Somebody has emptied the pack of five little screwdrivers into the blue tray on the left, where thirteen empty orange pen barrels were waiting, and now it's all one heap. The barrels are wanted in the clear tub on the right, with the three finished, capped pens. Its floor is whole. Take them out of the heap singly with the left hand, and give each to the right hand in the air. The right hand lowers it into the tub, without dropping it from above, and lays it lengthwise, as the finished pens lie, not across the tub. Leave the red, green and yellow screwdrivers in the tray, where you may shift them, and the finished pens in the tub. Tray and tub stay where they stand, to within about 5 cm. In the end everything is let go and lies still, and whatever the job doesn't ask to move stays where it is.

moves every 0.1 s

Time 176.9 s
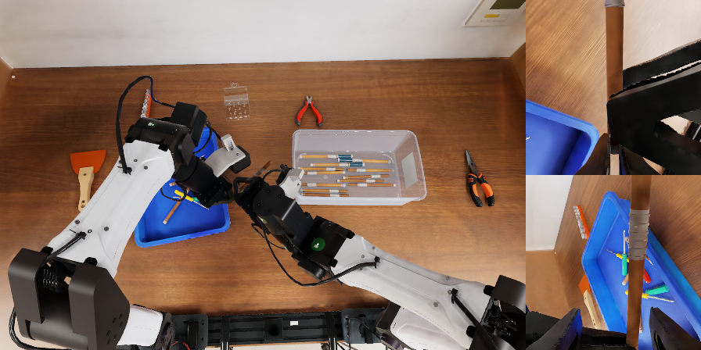C569 R489656305444551565543585469043 L482659297546588487556459428007

R503509506503502498500 L494499504502499503494
R504508507503502499500 L495502502
R503506508503502499500 L497501501
R503507507503501499500
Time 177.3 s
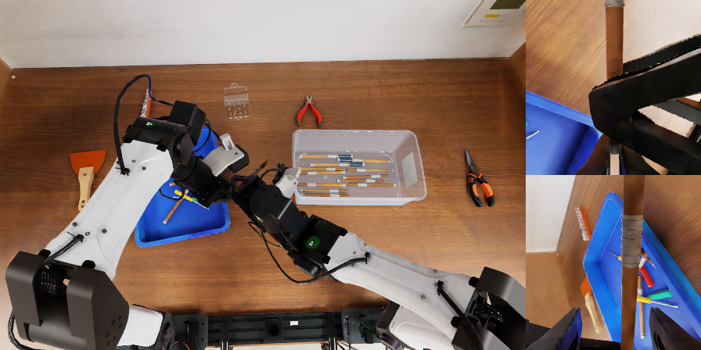C569 R488657307445550567541586470043 L481659297543589488558462428007

R504506505503501499500
R504504503
R506504502 L503499499
R506505501 L503499499
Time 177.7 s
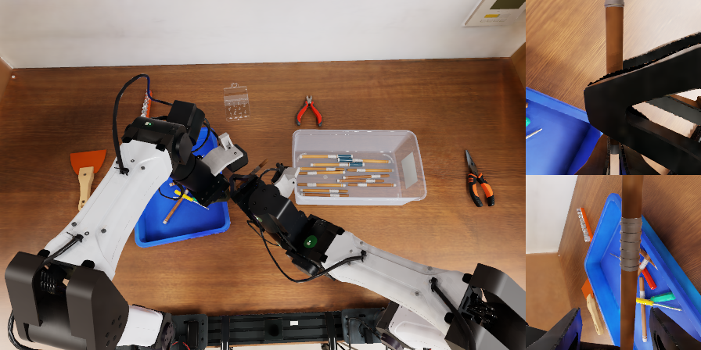C569 R487657307444549567541587471043 L480659298543590488558463428007

R506505501 L503499499
R506505501 L503499499
R506504501 L502500500
R505503501
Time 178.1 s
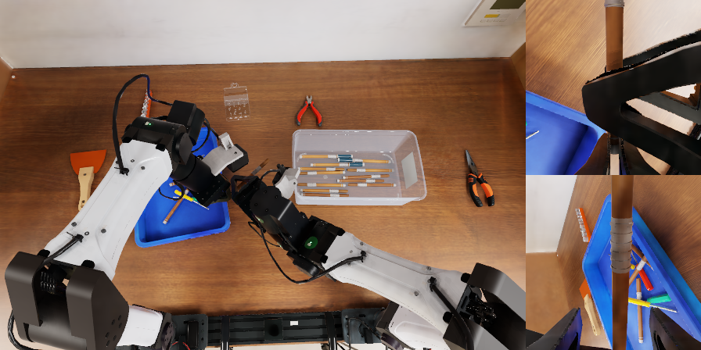C569 R488659307445549567542586472043 L481659297544589488558461428007

R503501502
R502499502
R501499501
hold
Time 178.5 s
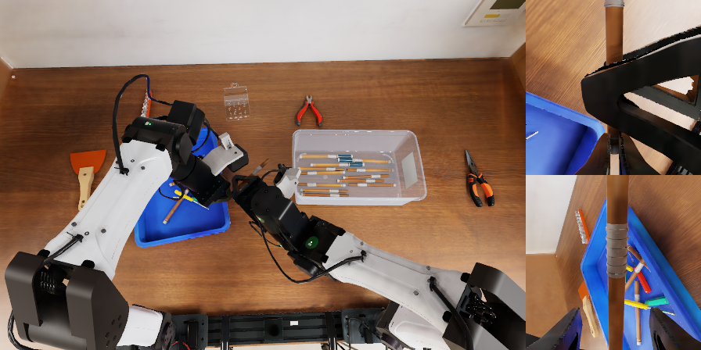C569 R488659307445549568542586472043 L481659297545589488557461428007

hold
hold
R500499500500500500460
R500499500500500500460
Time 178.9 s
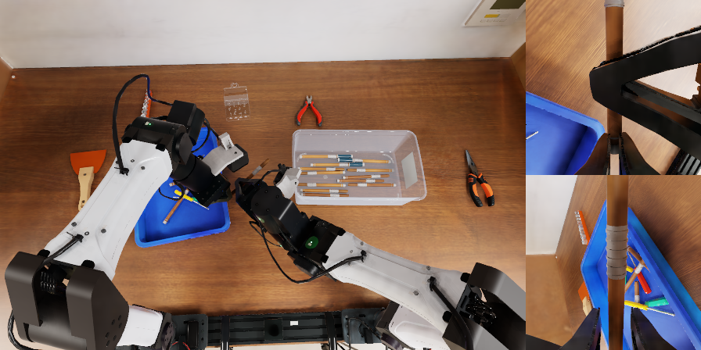C569 R489659308446549568542586472014 L481659297545589488557461428007

R500499500500500500480
R500499500500500500493
R500499500500500500493
R500499500500500500493
L499501500500500501518
L499501500500500501518
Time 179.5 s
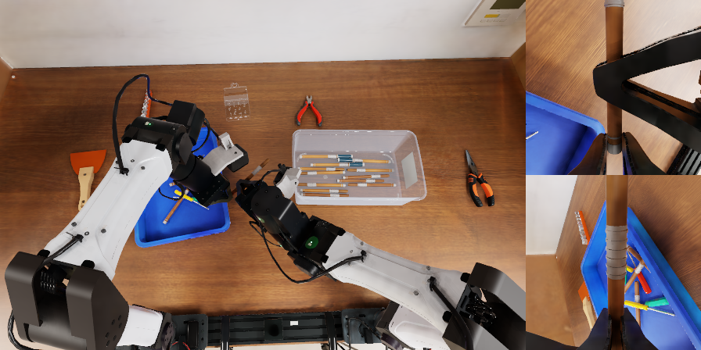C569 R489659308445549568542586472007 L481659297544589488557461428017

L499501500500500501513
hold
hold
hold
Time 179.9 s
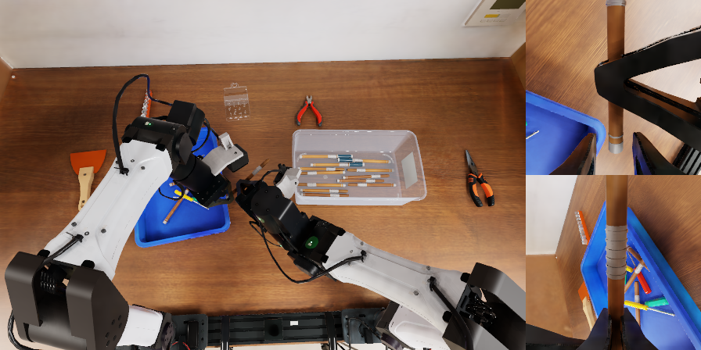C569 R489659308446549568542586472007 L481659298544589488558462428024

L496494501503499500500
L493487502506498499500
R507499501498502500493 L488483507509500500500
R514499503496504500493 L483480511512503502500
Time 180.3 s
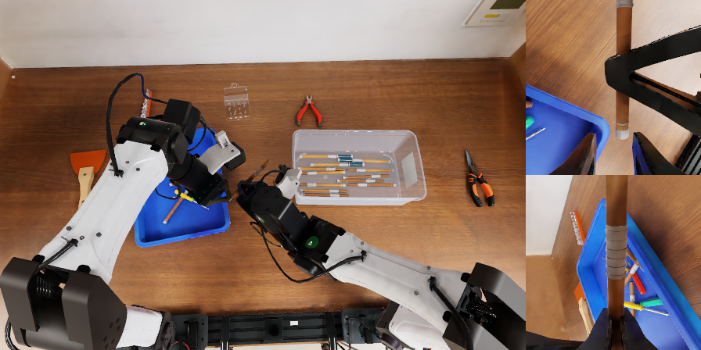C569 R490660307447552567544584470007 L479657299544589491559464427024

R526497507492508501493 L483488516511509504500
R535494509490511502493 L484498518509514507500
R531492508491511504494 L487505517507515507500
R529490508491510505494 L487514517504516509500
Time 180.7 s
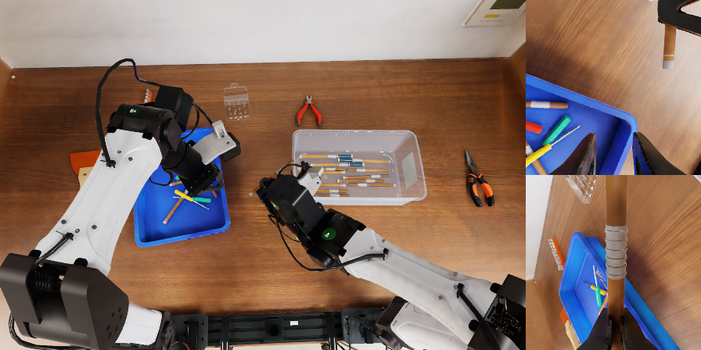C569 R503662309458561567544578456007 L475656305538592495552474419024

R530491508489511505494 L486515516503516509500
R529489510489511505494 L486513517504516509500
R527484512491511507494 L485513517504517509505
R528483513491511507494 L484514518504517509505
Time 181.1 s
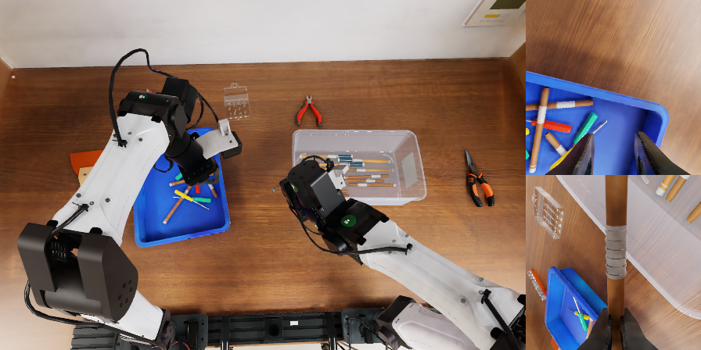C569 R518664310470572562539569439007 L472660311529595493541481411028

R527485512492511506494 L485514517503516509500
R526486512492511506494 L484514516503517510500
R528487512491511505494 L484514517503517510500
R528486513492511505494 L485513517503517509500
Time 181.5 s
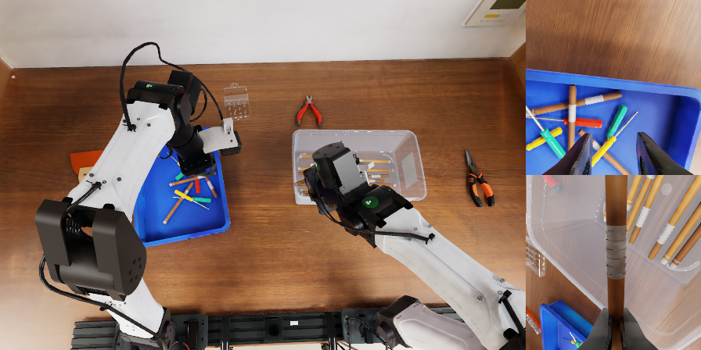C569 R531664312479580556530559425007 L468664317519598493529487405029

R527487514492511505494 L485514516502516509500
R529490514491511504494 L485514515502516509500
R528493514491511504494 L486513514502515509500
R529496514490511503494 L488511511501513508500
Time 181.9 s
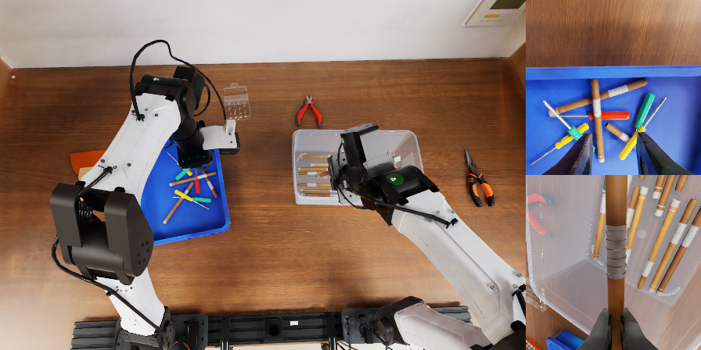C569 R544662314487587548519550415007 L465667322510599493516491402029

R530497514489511503494 L490509509501511506500
R529497514490510502494 L492507507501509505500
R526497514492508502494 L494505504500506503500
R521497513494506502494 L496504502500504502500
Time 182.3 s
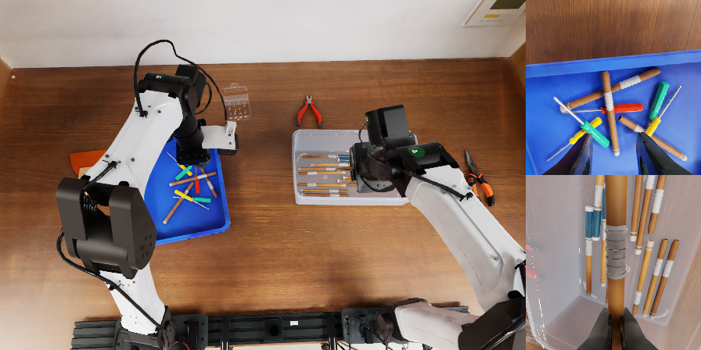C569 R556663315493592538507538408007 L463668324506600494509493401029

R517497512495505502494 L497504501
R513497511496504502494 L498504500
R510497510497503502494 L498504500
R508497509498503502494 L498503500
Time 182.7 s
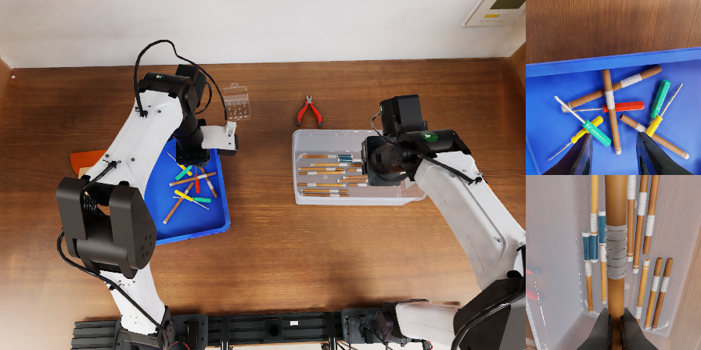C569 R562663316496595532501532405007 L463668325505600494508493401029

R506498508498502502494 L499503500
R505498508498502501494 L499502500
R505498509498502501494
R505498509498502501494
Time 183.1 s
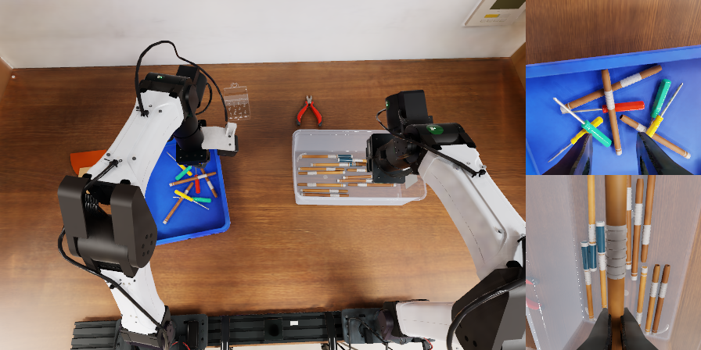C569 R565663317497596529499529404007 L463669325505600493507493401029

R506498509
R503498508
R500498506
R498498506
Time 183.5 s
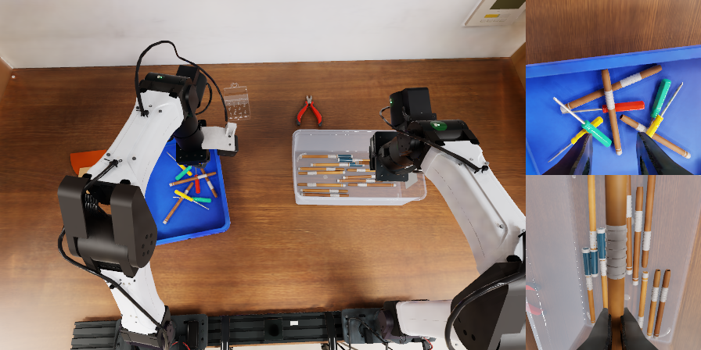C569 R567662317497596528498528404007 L463669325505600493507493401029

R498498506
R498498506
R498498506
R498499505
R499500503
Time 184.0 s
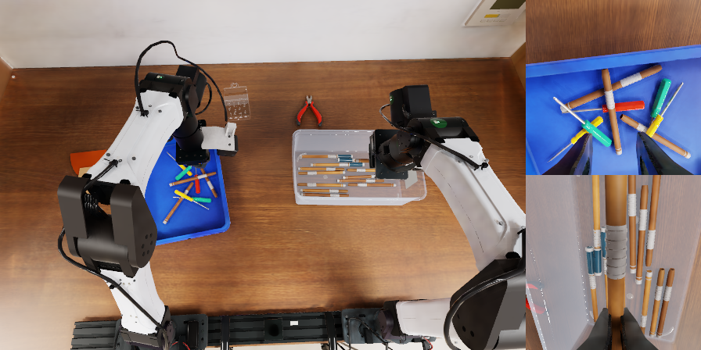C569 R566662319497596529498529404007 L463669325505600493507493401029

hold
hold
hold
hold
R500515499494501500494
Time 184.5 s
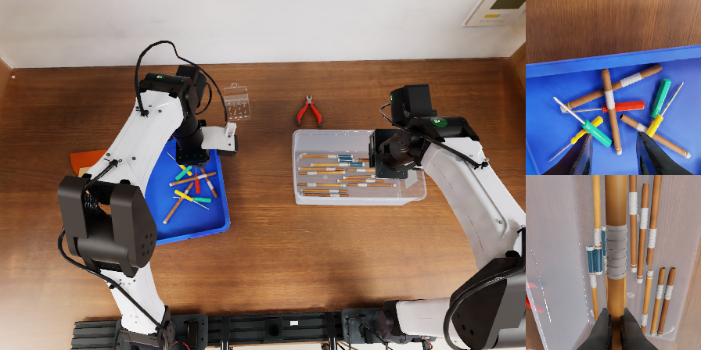C569 R566662319496596528497528404007 L463669325505600493507493401029

R500530498489501500494
R500532497489501500494
R500532494489501500494 L503515502497495499500
R500530494489501499494 L506529505494491498500
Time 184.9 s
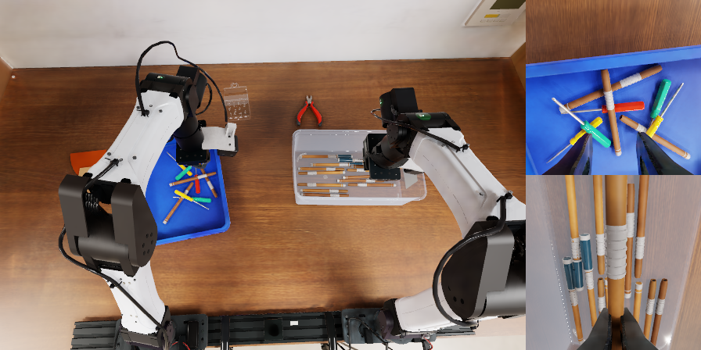C569 R566671319496598518497518402007 L463670325504600493508492401029

R500532493488500499494 L508539505492488497500
R500532492489501499494 L507537503493490497500
R500526492491501499494 L507529501494494498500
R500522492492500499494 L505523498495496498500
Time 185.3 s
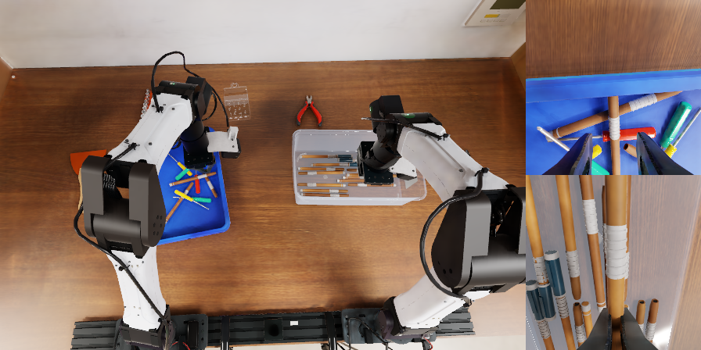C569 R566682316496600504498504400007 L463683326504599485516484403029

R500520492493500499494 L505521498495498498500
R500517494494500499494 L505517498496498498500
R500513494495500499494 L505514497496498498500
R500511495496500499494 L505511498497498498500
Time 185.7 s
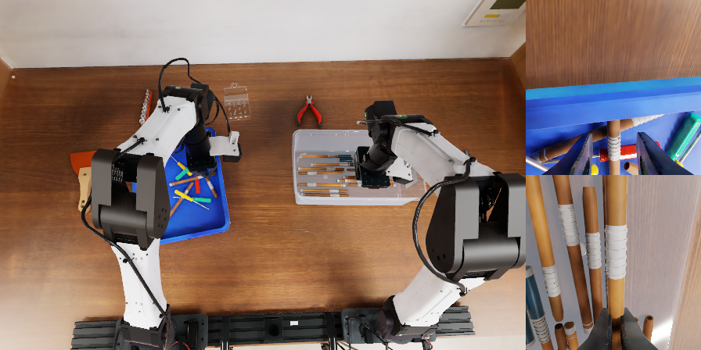C569 R566688315497600498498498400007 L463688325504598480517480404029

R500510496497500499494 L505510498498499498500
R500510496497500499494 L505510498498499498500
R500510495496500499494 L504510496497499498500
R500509495496500499494 L504510495497499498500
